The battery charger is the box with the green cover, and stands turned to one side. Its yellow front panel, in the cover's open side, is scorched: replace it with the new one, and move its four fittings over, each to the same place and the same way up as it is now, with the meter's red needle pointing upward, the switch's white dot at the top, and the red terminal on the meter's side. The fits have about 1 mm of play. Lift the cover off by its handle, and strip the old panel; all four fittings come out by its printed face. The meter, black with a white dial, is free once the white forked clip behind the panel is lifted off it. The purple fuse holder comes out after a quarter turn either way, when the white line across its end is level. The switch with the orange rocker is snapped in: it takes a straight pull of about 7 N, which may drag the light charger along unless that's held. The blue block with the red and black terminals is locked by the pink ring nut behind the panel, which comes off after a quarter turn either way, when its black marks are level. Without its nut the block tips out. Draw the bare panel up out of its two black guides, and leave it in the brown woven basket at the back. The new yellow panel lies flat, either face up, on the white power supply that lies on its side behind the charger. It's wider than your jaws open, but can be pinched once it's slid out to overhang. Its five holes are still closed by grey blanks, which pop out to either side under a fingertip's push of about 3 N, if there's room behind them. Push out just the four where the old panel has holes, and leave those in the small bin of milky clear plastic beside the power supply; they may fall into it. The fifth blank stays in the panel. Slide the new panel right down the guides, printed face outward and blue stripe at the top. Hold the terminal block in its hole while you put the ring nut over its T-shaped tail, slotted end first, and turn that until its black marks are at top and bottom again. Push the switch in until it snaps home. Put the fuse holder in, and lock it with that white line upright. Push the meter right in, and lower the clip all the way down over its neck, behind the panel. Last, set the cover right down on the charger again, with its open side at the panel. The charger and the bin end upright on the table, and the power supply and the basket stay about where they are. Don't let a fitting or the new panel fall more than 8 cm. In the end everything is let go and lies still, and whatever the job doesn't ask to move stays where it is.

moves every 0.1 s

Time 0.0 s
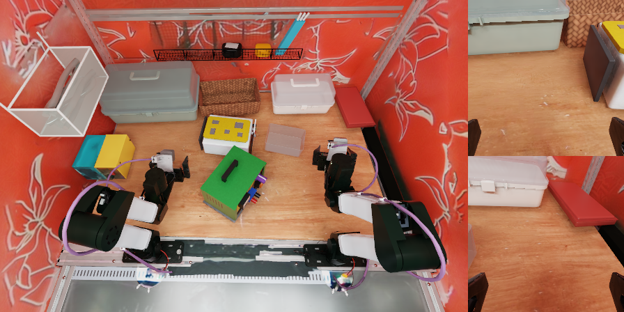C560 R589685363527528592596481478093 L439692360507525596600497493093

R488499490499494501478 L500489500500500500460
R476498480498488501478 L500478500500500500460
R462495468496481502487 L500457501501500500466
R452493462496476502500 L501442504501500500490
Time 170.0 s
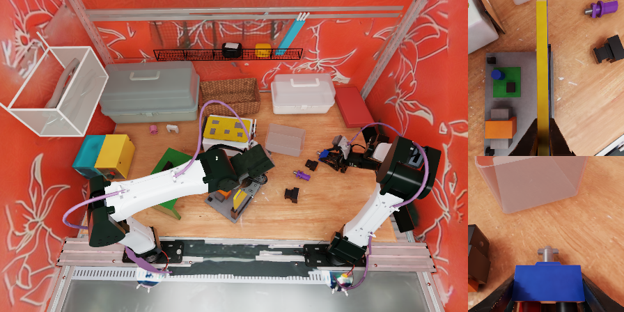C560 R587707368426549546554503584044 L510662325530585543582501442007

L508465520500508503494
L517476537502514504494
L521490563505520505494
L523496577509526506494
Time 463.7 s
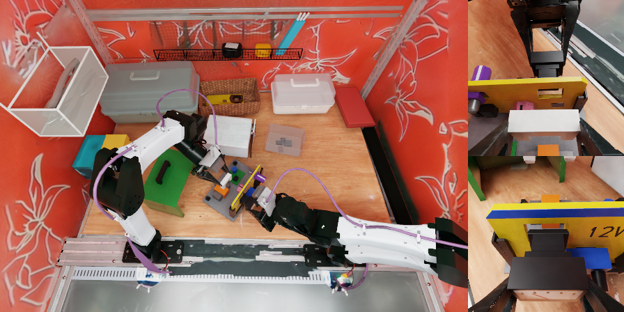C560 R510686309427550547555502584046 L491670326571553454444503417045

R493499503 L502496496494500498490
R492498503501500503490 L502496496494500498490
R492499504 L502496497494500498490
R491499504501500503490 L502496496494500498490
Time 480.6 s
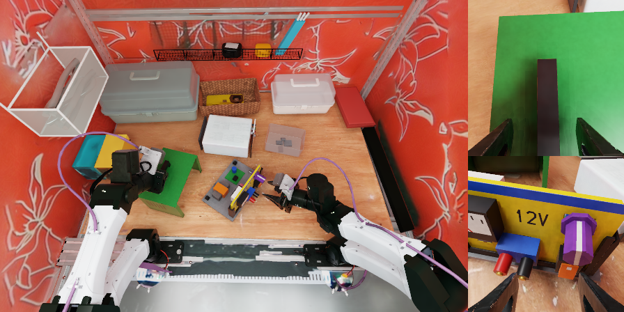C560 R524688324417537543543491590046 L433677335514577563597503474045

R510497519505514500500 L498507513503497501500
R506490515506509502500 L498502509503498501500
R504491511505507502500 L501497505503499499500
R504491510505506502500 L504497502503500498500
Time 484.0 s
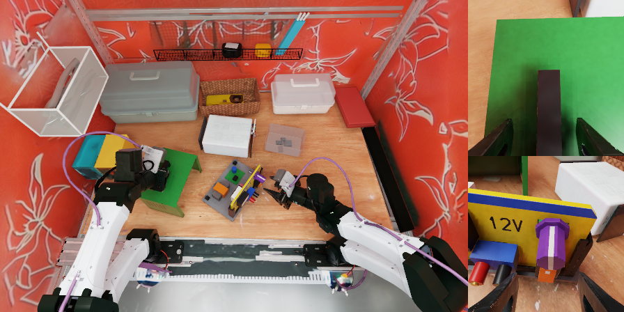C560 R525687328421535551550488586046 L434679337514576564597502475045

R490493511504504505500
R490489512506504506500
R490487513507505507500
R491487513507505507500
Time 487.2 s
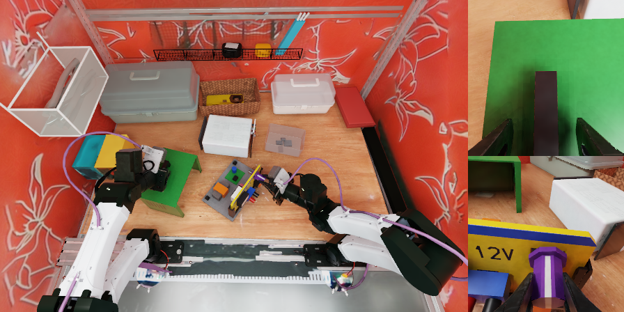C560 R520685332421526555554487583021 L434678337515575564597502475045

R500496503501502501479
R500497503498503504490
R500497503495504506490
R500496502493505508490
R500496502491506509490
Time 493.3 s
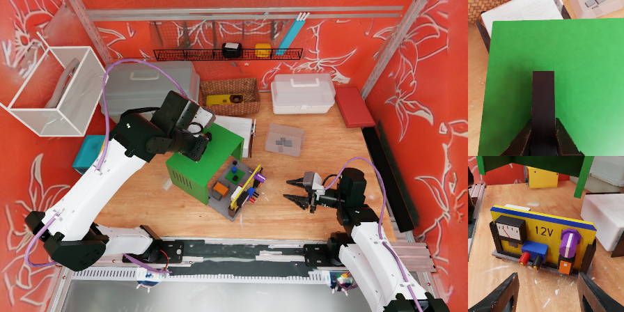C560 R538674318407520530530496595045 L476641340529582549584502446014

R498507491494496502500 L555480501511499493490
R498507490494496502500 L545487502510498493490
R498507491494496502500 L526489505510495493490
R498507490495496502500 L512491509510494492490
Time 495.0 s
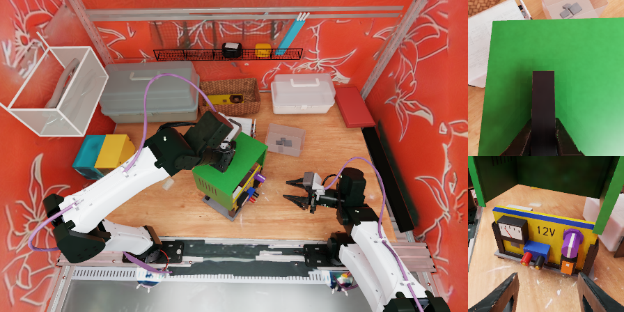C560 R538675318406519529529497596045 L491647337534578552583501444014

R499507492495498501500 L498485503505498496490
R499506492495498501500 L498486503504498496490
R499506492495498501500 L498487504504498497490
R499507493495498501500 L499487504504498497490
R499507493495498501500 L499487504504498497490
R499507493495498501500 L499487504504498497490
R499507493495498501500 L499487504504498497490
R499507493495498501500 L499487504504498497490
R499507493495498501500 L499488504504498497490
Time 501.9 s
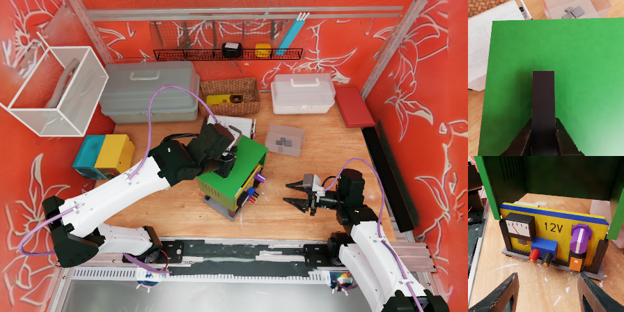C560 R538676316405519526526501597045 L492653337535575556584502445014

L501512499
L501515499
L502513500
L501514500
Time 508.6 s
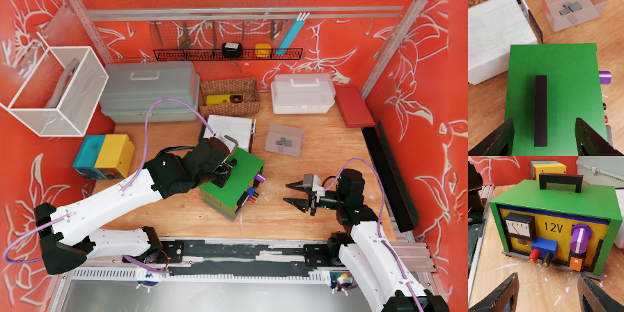C560 R538676316405519526526501597045 L490656332537573558584501445044

L494508495497500504500
L495507496497500503500
L496505497498500502500
L498504498
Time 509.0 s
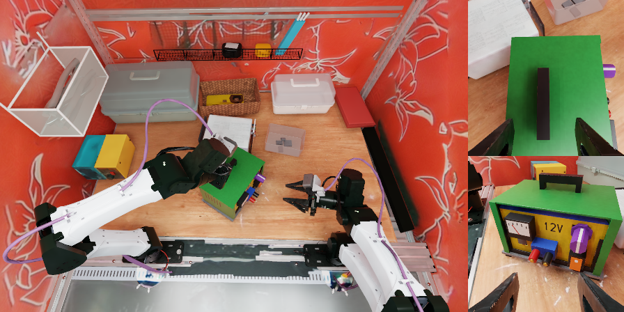C560 R538676316405519526526501597045 L489658331535575556584502445044

L499502498
hold
hold
hold
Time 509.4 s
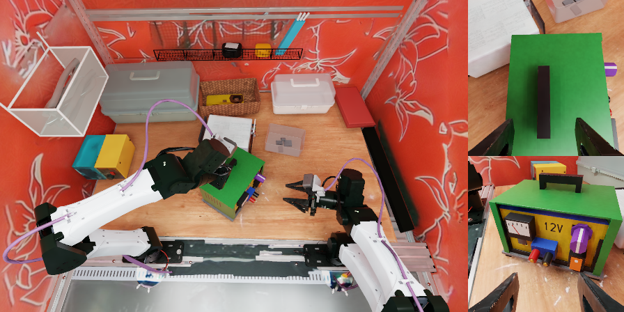C560 R538676316405519526526501597045 L488658331534575556584502446044

hold
hold
hold
hold
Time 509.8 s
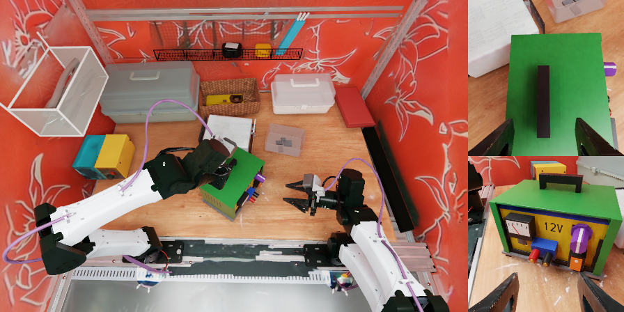C560 R538676316405519526526501597045 L488658331534575556584502446044

hold
hold
hold
hold
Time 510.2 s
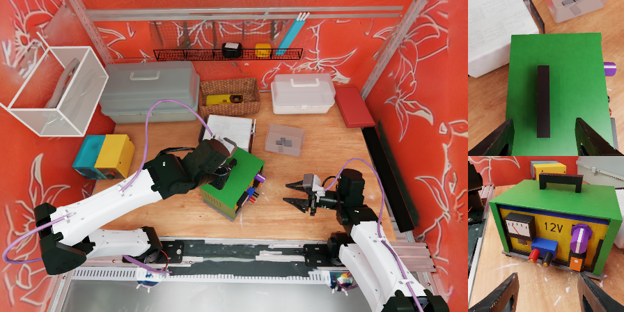C560 R538676316405519526526501597045 L488658331534575556584502446044

hold
hold
hold
hold
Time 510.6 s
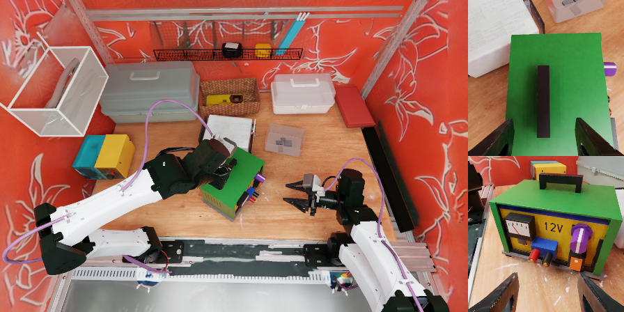C560 R538676316405519526526501597045 L488658331534575556584502446044

done
